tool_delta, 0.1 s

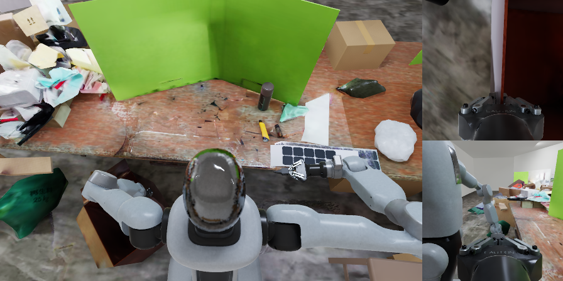R 253 952 415, -98 21 5, 5 0 100, 0. L -413 1558 517, 4 97 25, -78 18 -60, 8. Camera 1913, -1 86 51, 100 1 0

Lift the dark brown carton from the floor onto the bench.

R500500500500500500501 L492515454508500500492
